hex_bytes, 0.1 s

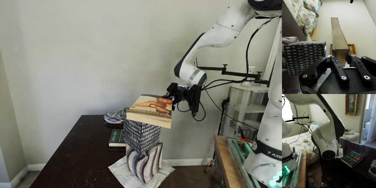R 110 172 523, -62 0 -79, 0 -100 0, 30. Camera 477, 1 27 96, 100 -5 0

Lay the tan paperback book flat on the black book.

74F8A973D81B78380BFFE
